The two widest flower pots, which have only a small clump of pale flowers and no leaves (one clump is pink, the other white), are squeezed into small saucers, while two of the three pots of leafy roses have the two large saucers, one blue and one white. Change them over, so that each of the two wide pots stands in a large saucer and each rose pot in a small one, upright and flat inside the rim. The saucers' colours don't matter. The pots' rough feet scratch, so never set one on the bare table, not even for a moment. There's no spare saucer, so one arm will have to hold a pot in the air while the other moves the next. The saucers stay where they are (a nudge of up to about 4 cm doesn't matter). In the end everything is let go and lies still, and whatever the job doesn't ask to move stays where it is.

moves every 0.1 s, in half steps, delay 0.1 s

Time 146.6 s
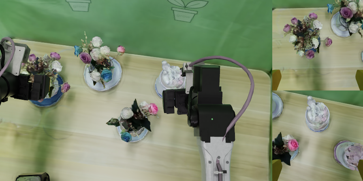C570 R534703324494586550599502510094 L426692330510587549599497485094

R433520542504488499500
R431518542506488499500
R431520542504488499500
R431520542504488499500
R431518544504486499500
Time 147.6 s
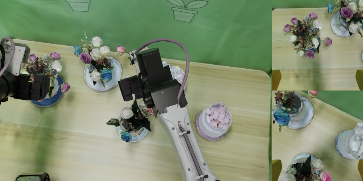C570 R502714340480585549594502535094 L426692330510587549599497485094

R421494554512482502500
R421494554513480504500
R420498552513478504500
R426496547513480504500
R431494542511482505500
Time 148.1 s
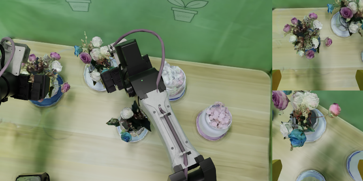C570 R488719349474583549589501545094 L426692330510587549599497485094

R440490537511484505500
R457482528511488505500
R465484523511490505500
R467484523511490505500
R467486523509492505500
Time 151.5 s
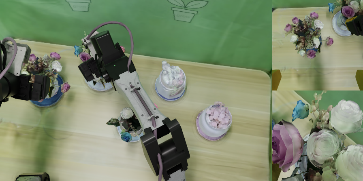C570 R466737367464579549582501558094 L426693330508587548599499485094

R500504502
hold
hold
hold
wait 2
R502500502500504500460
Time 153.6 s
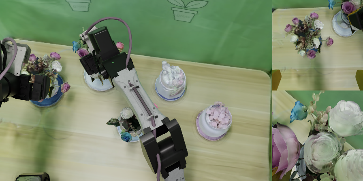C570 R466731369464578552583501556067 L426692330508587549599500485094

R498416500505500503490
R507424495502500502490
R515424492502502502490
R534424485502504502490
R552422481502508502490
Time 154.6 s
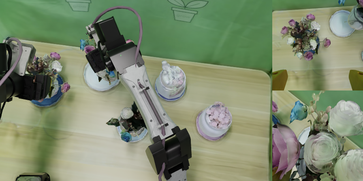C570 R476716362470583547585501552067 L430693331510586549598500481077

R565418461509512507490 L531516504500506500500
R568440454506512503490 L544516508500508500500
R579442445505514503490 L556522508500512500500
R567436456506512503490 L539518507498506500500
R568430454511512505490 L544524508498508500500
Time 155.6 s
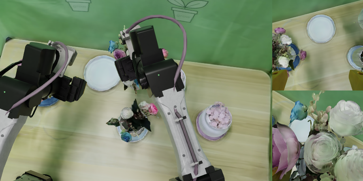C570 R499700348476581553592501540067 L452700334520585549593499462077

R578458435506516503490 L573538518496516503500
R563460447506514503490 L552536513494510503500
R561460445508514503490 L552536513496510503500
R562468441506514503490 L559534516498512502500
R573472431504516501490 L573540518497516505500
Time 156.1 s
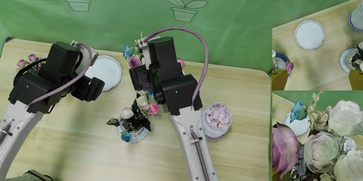C570 R510696339480581556595501532067 L466704337526584547588499452077

R559472443506514501490 L552536513495512505500
R556472442506514503490 L553534515497512505500
R560480437504514501490 L561528518500514502500
R571486429502518502490 L575532520498518502500
R551482444506512503490 L557528514498514502500
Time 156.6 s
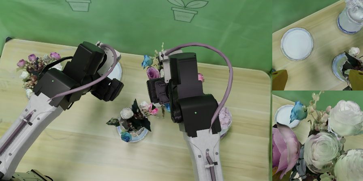C570 R522694329487581557598500522067 L480711339531585543582499443077

R549484443506512503490 L559518518500514500500
R552494438504512501490 L570510521504516497500
R563498429502516502490 L584518523502520500500
R544494441504510501490 L563518517502518500500
R541496444506510501490 L563518517502518500500
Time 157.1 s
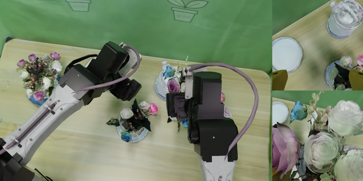C570 R535693319495580559600500509067 L493717342534585540577500436077

R544506441504510501490 L571514520504520497500
R555512432502514500490 L588520520502526498500
R539504444502508500490 L569520515500522500500
R535510447504508499490 L569522515500522498500
R539518448504512501490 L575520518502522498500
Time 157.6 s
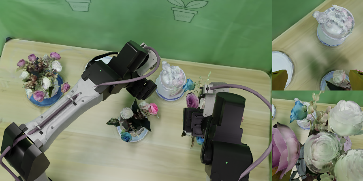C570 R546694309502580560600500496067 L505723344537585536570500428077

R550526440504516501490 L590526520503524495500
R534514457504510501490 L568524513502522498500
R533520463506510499490 L556526508500518498500
R537532464504514501490 L550524513500516498500
R548542457504520499490 L557528516502516498500
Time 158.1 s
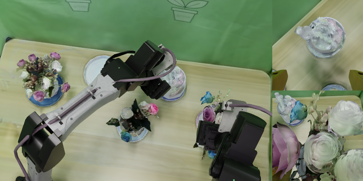C570 R557700299511580559598501481067 L517728347541585533562500422077

R530526470504510499490 L542524510500514498500
R529528478506510499490 L527516504500512498500
R538536483506516499490 L517500504502508498500
R544544480504520499490 L515496504502508498500
R550544479504522499490 L513498504500506498500
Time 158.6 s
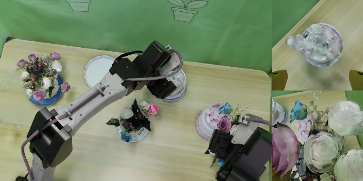C570 R568708294521580556594500465067 L522732348543585532559500420077

R550536481504522499490 L513498504500506498500
R546530483504520499490 L510502503
R535524487504514499490 L504506499
R530518486502512500490 L502506500
R524512485502510502490
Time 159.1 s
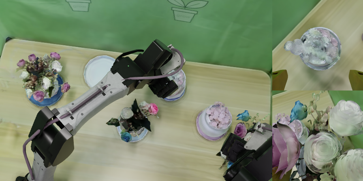C570 R579715290530579553586500450067 L523731349544584531557500418077

R522506487502506500490
R517504490504504499490
R513504492
R509504493504500499490
R509504495
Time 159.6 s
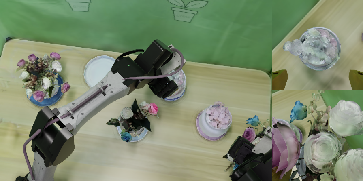C570 R584716288534580550582500443067 L524732348544584530557500418077

R509504495504500499490
R506502497
hold
hold
R496502501
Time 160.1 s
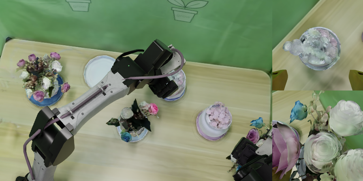C570 R586717287536580549581500441067 L524732348544584530557500418077

R496502501
R496500501
R496496501
R496494501
R498496500
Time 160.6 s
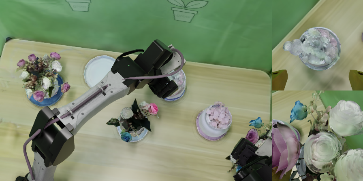C570 R586717287534579551582501443067 L524732348544584530557500418077

hold
hold
hold
L513518508
L526536515
L537560521
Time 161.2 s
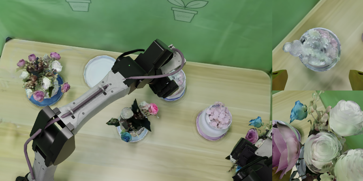C570 R585717287534579551582501443067 L525733349544584530557500418077

L542570522
L535556517
L528538512
L519512507
L513504504
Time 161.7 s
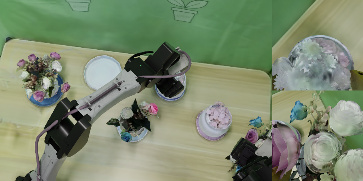C570 R585717287534579551582501443067 L530745353544585529556499417077

L506504501
L506504499
L506504499
L506504499
L504504499
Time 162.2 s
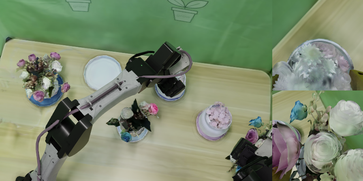C570 R585717287534579551582501443067 L531745354545584530556499417077

hold
L500504500500500500460
L500504500500500500460
L498504498500500502460
L498504498500500502460
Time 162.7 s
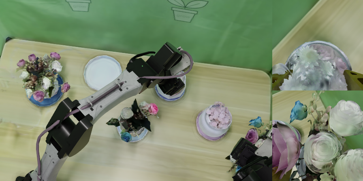C570 R585717287534579551582501443067 L532745354545584530557499418061

L503490504502500498460
L509474509505500495490
L514452512507500491490
L519430518510500488490
L514414514510500488490
L512396512510500488490
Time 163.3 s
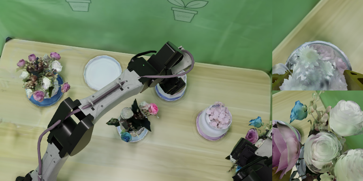C570 R585717287534579551582501443067 L533744354545584530557499418061

L505392507509500491490
L503394504507500493490
L485406506505496495490
L467416511503492495490
L442434516503484495490
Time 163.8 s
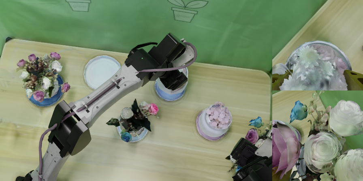C570 R585717287535579551582501443067 L532732353543585529557499418061

L422438523505480495490
L403436530507474495490
L396422533511472492490
L398412533514472488490
L399410530516472488490
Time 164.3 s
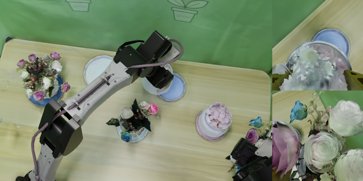C570 R585717287535579551582501443067 L518735356535589530566499425061

L422420523514478488490
L422430523513478490490
L416438522513478490490
L402440522513474492490
L420436521513478492490
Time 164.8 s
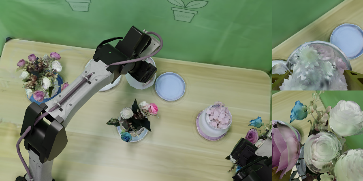C570 R585717287535579551582501443067 L503732359532588535576499435061

L420436521515478492490
L416442520515478492490
L402448520513474492490
L420446519513478492490
L422454519515478494490
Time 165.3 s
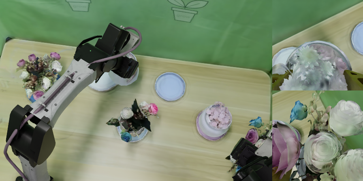C570 R585717287535579551582501443067 L488733363526588540585499447061

L428460516515480494490
L423464513513480494490
L425462514513480494490
L443456512513486494490
L461458510513490494490
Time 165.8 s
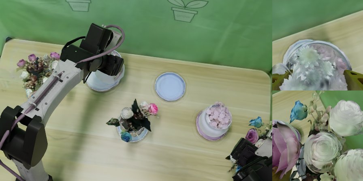C570 R585717287535579551582501443067 L476736366521588543590499457061

L471462506515492494490
L472466504513494494490
L470464504513492494490
L471460506513492494490
L473458508515494494490
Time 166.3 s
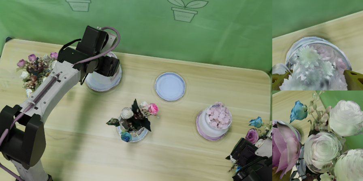C570 R585717287535579551582501443067 L473740367520588543591499459061

L475458506514494496490
L475458506514494496490
L477454505514494496490
L478452505516494496490
L481448507515496494490
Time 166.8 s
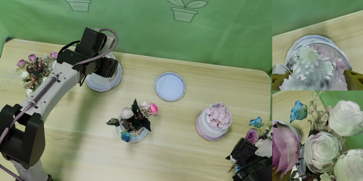C570 R585717287535579551582501443067 L472742367519588544592499460061

L481446507513496494490
L481444507513496494490
L483442506515496494490
L488448504514498496490
L494464503510500497490
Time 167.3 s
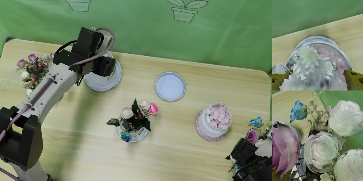C570 R585717287535579551582501443067 L470739367520586547593499462061

L498486502
hold
hold
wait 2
L499520496
L499538492
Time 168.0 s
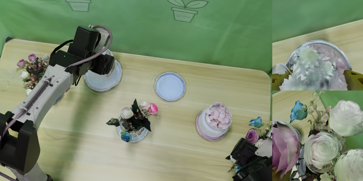C570 R585717287535579551582501443067 L469735368521584550593499462061

L498536488
L498520488
L502502498
hold
hold
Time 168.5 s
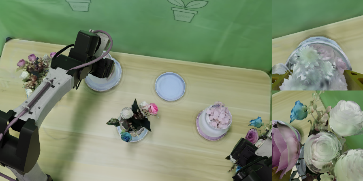C570 R585717287535579551582501443067 L469740367520585549593499462061

hold
L502506500
L502514500
L502520498
L501524494
L499524496
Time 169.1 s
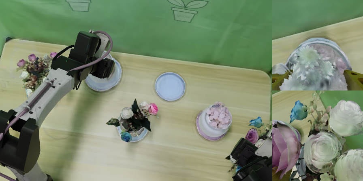C570 R585717287535579551582501443067 L469741367521584551593499462061

L501522496
L501518496496500503516
L501516496496500503516
L502514498496500503514
L501516496
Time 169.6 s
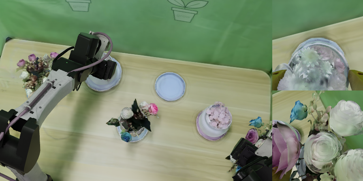C570 R585717287535579551582501443067 L469742367521583551593499462075

L505492503500500500500
L508468511504500499500
L508440515
L508420517508500497500
L505420507504500497500
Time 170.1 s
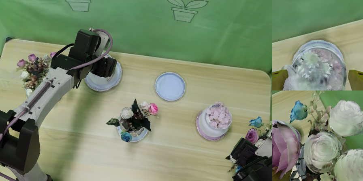C570 R585717287535579551582501443067 L469737369522583552593499462075

L499428494498500500500
L483446482494500503500
L470458476494500503500
L447466471
L433466471500504500500
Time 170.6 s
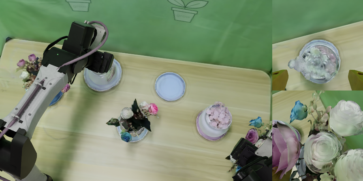C570 R585717287535579551582501443067 L466725365520584551593500463075

L433472469
L433492457498508498519
L435510455494510499519
L433516451492510499509
L457516464492512499500
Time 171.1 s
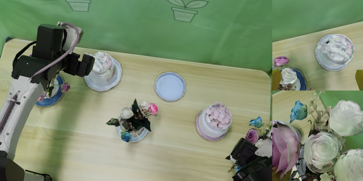C570 R585717287535579551582501443067 L450716360519581556594501465093

L459518463494512499500
L452522460494512497500
L435522453492512497500
L459518463494512497500
L463520465494514497500
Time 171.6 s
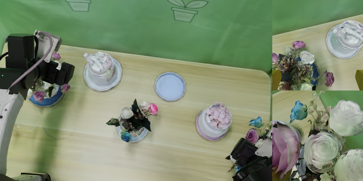C570 R585717287535579551582501443067 L436715353519580557594502465093

L456526462493514495500
L439526454493512495500
L463522465495514495500
L467524466495516495500
L465528467495516493500
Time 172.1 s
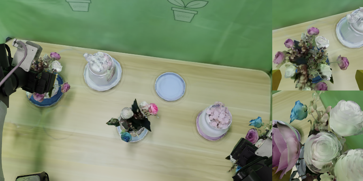C570 R585717287535579551582501443067 L424715347520579558593503464093

L459532465495514493500
L470528470497514492500
L486524476497514492500
L493528481495514493500
L498532484495512491500
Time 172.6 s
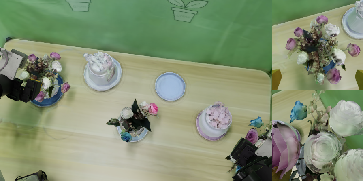C570 R585717287535579551582501443067 L414717342521579558592503462093

L498534486495510491500
L500534488495508491500
L501530490495508491500
L499528492495508491500
L497528492497506490500
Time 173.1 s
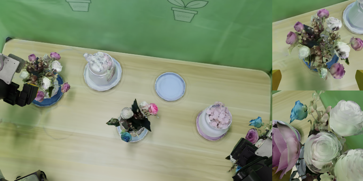C570 R585717287535579551582501443067 L411720340523579557591503460093

L499530494495506491500
L505528495495506491500
L510524497495506491500
L510524497495506491500
L510522497494506489500
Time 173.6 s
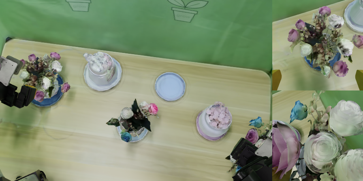C570 R585717287535579551582501443067 L410721340523579557591504459093

L510520497495504491500
L510520499495504491500
L508520499495504491500
L506516499495502493500
L504510499
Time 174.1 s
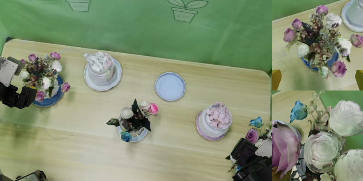C570 R585717287535579551582501443067 L411722339526579556590500457093

hold
hold
hold
L508522515
L516544530
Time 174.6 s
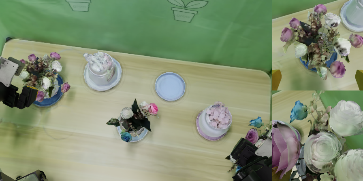C570 R585717287535579551582501443067 L411723340527578556590499457093

L524564541
L530572542494498499500
L521556531494496501500
L514544524494494501500
L509536523494492503500
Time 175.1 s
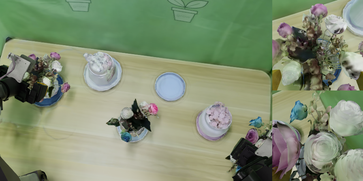C570 R585717287535579551582501443067 L415735348530578556589499455093

L506526515496494503500
L505518505494494503500
L500506502496494503500
L501502504
L501502504
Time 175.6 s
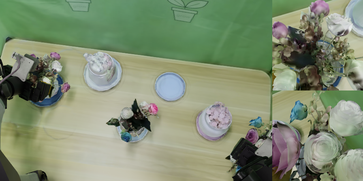C570 R585717287535579551582501443067 L416738350529578555590497456093

L501502504
L499502504
hold
L498500502500500502460
L500498502500500502460
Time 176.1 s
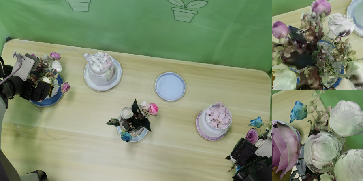C570 R585717287535579551582501443067 L416739350527579555590498457085

L500498502502500502460
L500498502502500500460
L500498500502500500460
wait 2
L497484508504500501490
L494470515508500503490
L493450523513500504490
L490428530515500504490
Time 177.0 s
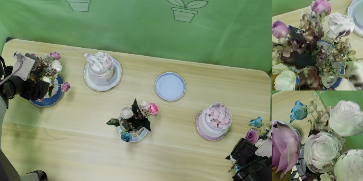C570 R585717287535579551582501443067 L416739350527579555591499458077

L492410529515502504490
L495402525516502502490
L500406514512502500490
L503408504508502499490
L514404496508504499490
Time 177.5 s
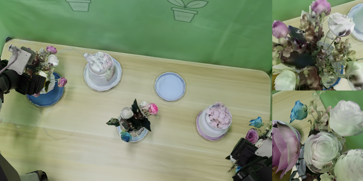C570 R585717287535579551582501443067 L415730351526580554591499458077

L521402491510506501490
L544406480510510501490
L561406471512514500490
L563410473514512500490
L566414479516512498490
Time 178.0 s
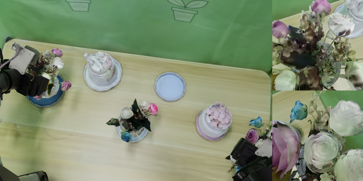C570 R585717287535579551582501443067 L423721345529583548588496454077

L570418482516512498490
L576422481514512498490
L557430488514508498490
L557434490514506498490
L563436491514506498490
